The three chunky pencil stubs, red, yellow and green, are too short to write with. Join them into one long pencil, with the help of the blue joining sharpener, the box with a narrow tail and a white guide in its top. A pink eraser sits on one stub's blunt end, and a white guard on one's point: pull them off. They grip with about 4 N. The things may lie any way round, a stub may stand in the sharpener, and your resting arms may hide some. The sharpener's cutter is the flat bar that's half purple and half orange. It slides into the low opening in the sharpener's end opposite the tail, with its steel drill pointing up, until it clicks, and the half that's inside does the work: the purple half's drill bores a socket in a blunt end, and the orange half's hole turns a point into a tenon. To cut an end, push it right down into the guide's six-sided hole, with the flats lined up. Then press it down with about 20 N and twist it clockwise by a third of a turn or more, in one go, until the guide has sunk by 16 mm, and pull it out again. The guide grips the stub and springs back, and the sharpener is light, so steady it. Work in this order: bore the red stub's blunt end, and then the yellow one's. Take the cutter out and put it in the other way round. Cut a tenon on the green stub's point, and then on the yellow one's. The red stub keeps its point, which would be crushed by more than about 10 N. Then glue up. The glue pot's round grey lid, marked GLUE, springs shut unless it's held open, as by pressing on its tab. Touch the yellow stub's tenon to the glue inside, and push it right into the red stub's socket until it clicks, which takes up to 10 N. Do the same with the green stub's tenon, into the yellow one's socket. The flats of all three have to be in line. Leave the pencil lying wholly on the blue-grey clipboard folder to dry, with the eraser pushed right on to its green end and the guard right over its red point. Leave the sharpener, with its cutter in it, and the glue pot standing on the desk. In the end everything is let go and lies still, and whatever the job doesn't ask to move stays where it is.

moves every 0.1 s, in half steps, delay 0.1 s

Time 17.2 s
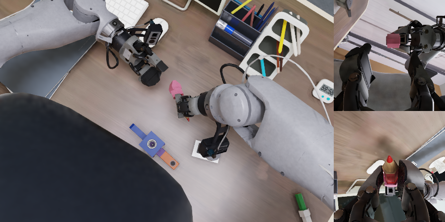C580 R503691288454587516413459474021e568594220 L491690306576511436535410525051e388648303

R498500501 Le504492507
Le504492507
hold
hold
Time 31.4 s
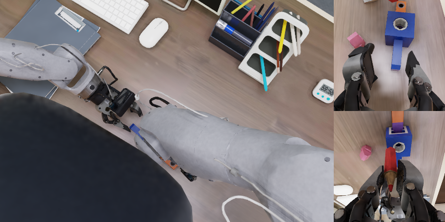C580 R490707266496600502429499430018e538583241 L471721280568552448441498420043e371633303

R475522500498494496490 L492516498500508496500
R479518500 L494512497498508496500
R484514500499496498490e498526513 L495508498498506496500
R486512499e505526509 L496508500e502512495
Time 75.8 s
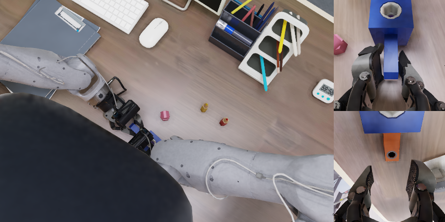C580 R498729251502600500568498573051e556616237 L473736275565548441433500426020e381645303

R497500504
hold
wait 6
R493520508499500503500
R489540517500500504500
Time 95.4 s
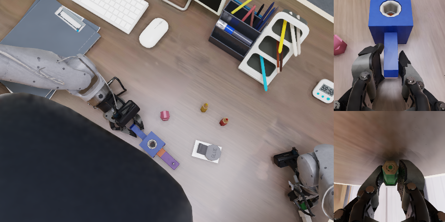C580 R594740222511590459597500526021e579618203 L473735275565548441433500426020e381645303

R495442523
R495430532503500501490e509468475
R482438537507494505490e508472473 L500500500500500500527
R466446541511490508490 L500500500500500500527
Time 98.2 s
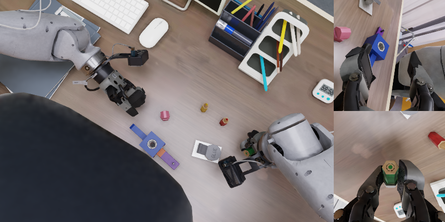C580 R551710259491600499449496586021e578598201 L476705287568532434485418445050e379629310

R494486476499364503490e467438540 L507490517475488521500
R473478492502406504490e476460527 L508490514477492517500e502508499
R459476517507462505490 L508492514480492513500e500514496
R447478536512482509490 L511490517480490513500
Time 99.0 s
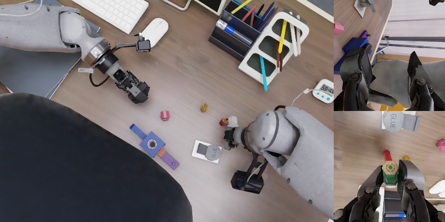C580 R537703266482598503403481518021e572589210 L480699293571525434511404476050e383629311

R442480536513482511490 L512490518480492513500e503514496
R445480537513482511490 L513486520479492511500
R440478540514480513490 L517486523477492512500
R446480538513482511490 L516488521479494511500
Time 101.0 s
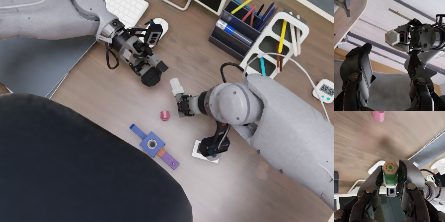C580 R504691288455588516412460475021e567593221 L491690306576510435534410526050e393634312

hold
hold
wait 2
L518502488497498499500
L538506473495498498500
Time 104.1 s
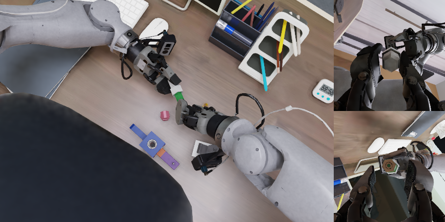C580 R505687285446569549417446484045e578601200 L500691299576508436533410529024e398637312

R506502485518526520500
R502504483518524520500
R503504485519524522500
R503506485519524522500e507554458
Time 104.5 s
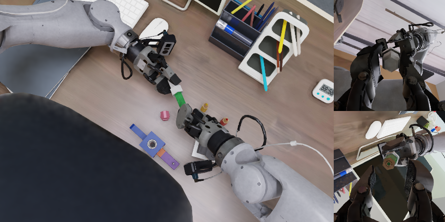C580 R506686284448552567423437489045e581609191 L500691299576508436533410529024e398637312

R503508485519524522500
R500506487519526522500
R500508487518524520500
R497510486519522522500
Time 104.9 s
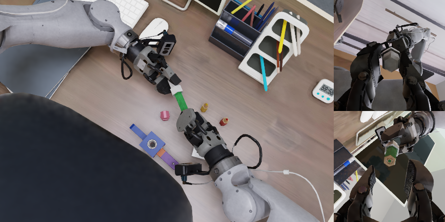C580 R507686282455533583431428491045e582619185 L500691299576508436533410529024e398637312

R500512487519524522500
R500512487516524521500
R495510491508512511500
R495508496
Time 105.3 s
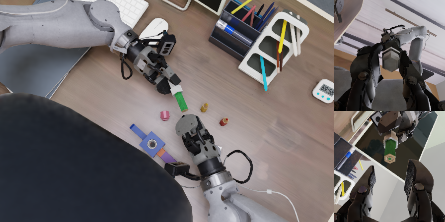C580 R508687280465516592440420491045e581627186 L500691299576508436533410529023e398637312

hold
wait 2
R496500518501498502495
R490502537504498503495
R485504547
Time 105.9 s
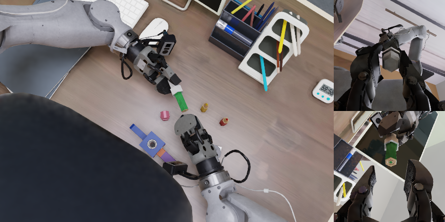C580 R507687282465515593441420491043e580629188 L500691299576508436533410529023e398637312

R479508545
R486504528500498500460
R492502511500498500460
R498502501500500500472
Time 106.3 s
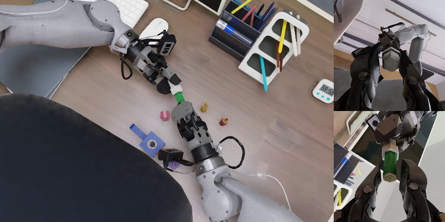C580 R504688289464514592442420489023e578631195 L500691299576508436533410529023e398637312

R500500500500500500482
R500500500500500500482
R500500500500500500482
R501500497
R503500496
R508498482 L490504524
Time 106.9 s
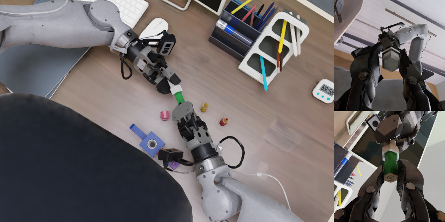C580 R504688289464513592442420489019e579631195 L500691299576508436533410529023e398637312

R512496468 L481508549
R519500460494498494490 L479516562509500500490
R520500462493494490490e513460466 L482518546513504500490
R521504471488486482490e512446471 L494518515526510497490
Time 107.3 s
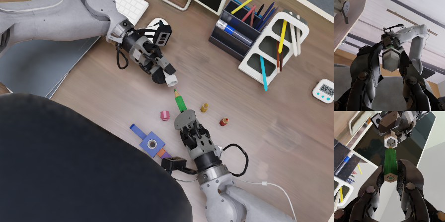C580 R506688283463516591440421489019e580628189 L496693307575509435533409525023e400637312

R518508479483480473490 L505518493534514495490
R520504487484480470490 L511516474536516494490
R520504487485480472490 L512518471537516496490
R520506487482480471490 L507516471537516496490
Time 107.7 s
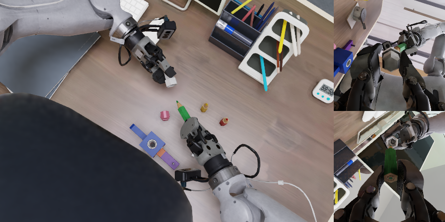C580 R508691278454534582428431489019e582618185 L497697306570523432531405500023e402635313

R518506488482480471490 L506516474537516493490e494484506
R517502489485478472490 L506516474537516493490e493488504
R517504489485478472490 L511512474536516494490
R517506489482478471490e494442526 L510512472536516494490
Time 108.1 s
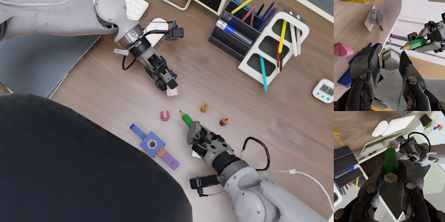C580 R512693274451554569418445485019e582609183 L499701301563539433527408471023e401631315

R516506487482478471490e491440534 L510514472536516494490
R516508487483476468490 L505516472536518494490
R516508487484478470490 L508516473536518494490
R516508487482478471490 L508516473537516496490
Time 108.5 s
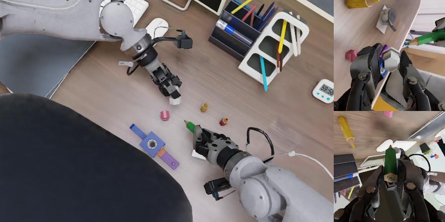C580 R514695271454572553411460478019e580599189 L501705296558554438518418446023e401627316

R517510486482478471490 L507516471537516496490
R517508489481476469490 L506514469537516493490e496496500
R515508490481476469490e468448558 L507516471536516494490e496502500
R515506490484476470490 L509514470535516493490
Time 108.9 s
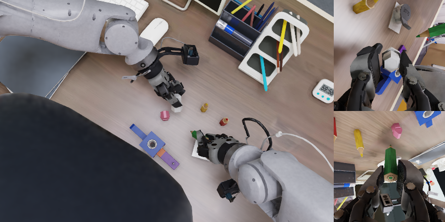C580 R517698267463586535409474468019e576591198 L502709292553568449509436424023e402625317

R517510489484476470490 L511514469536518494490
R516510487482478471490 L510516467536518494490
R517508489482478471490 L510516467536518494490
R509504495490486482490e466472541 L507522467536518494490
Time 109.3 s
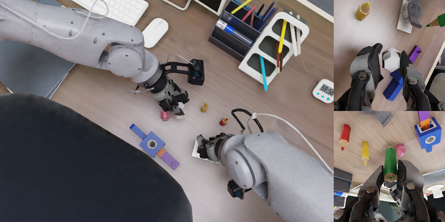C580 R521700264478596518411487456019e570583208 L504712288551577463497458409023e404624317

R504500503498494492490e479482520 L507524467536518494490
L507534467534518495490e526518497
L507540467534518495490e531524494
L503550469528514496490
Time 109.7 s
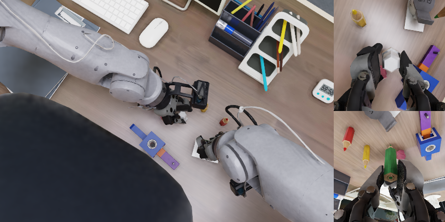C580 R521700264482597514413491452019e566580212 L506718283551583479485484402023e408625317

L501552472520510498490
L499548482515508499490
L499530489509506500490
L497526495
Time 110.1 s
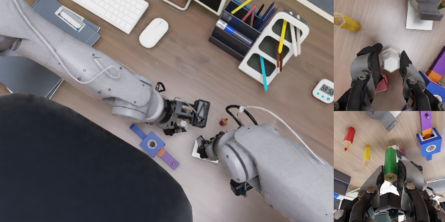C580 R521700264483597514413491452019e566580212 L507727279552585487479498402023e414630315

Re491490505 L500526500
Re489490506 L497526499
L498522496e498520492
L498518496e496518493
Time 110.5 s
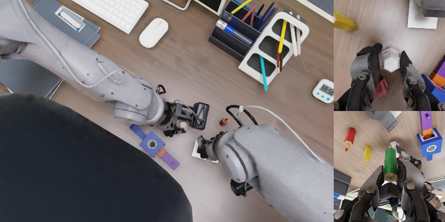C580 R522700264483597514412492453019e565579213 L507731279551585488478499402023e415632314

L499514498
L500512500
L502512499
L501512497
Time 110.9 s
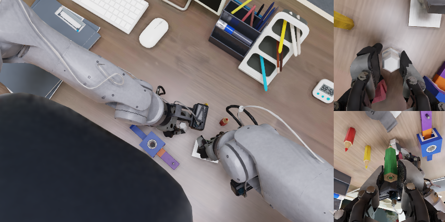C580 R521700264483597514412491453019e565579213 L507734279551585488478499402023e415634314

L499510498
L498506496
L499504498
hold
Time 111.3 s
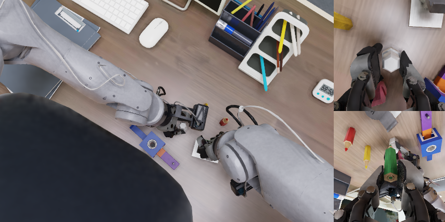C580 R521700264483597514412491453019e565579213 L507735279551585488478499402023e415635313

hold
L498502496
L498502496
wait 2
L499504498502500499520
L499504498502500499520
L499504498500500500517
hold
L496470500
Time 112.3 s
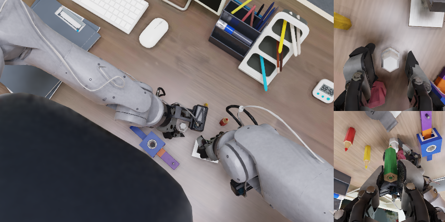C580 R521700264483597514412491453019e565579213 L507735279552585488478500402041e415635313

L494440501
L497428504
L478438505497508490500
L454446504491516484500
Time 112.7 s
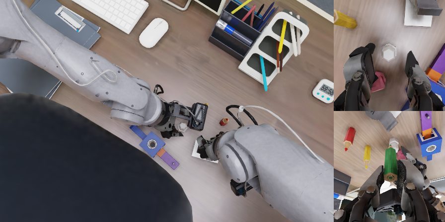C580 R521700264483597514412491453019e565579213 L505725278552584487476499403041e411631315

L460472510495510491500e433484502
L457490509495512487500e434496495
L445496500489520479500
R469502501498492496490 L434506508489518483500
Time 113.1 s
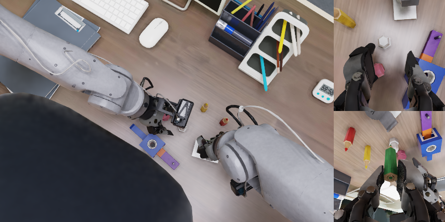C580 R521700264483597514412491453019e564579214 L498719278560576475464497407041e398627316

R438504504495484491490 L443508508492514486500
R423506505495480491490 L452504508492514486500
R423506505495480491490 L451506506493514488500
R422506503494480489490 L452506508492514486500
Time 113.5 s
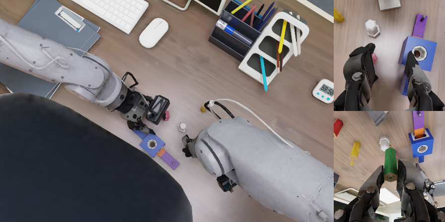C580 R511700265487599510417495445019e558579222 L487720279564567462452496412041e387625314

R422506503494478489490 L451506506492514486500e463506486
R423506505493478490490 L450508509493512488500e466508484
R426506506494480489490 L456504508492512486500
R432506505495482491490 L461504508493512488500
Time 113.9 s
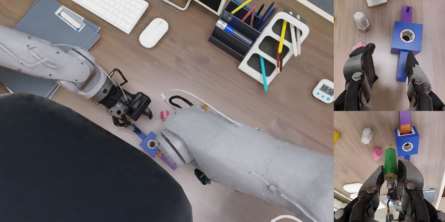C580 R497701266493600504424498434019e547580233 L478720279566557451443497418041e381626311

R450504500497488495490 L470508507496508493500
R465512503498492496490 L475514504497506495500
R473520501498494496490 L479516503497506495500
R475522500498494496490 L480520502498504496500
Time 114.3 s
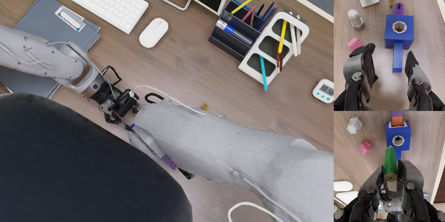C580 R488703267497600502430500429019e538582240 L472721279567551445437499422041e380627310

R479518500499494498490 L487516500498504496500
R482514501 L489512501
R487512500499496498490 L490510503499502498500
R488510499 L491508500
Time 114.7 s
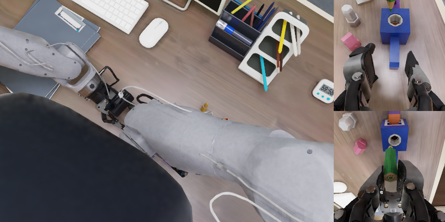C580 R485706267499600501432500427019e535585243 L470724280566549443435499424041e381629310

R490508499e504520507 L491510500499502498500
R490508499e508522507 L493508499
R488508499498498501490 L494508501499502498500
R489506501 L496506500
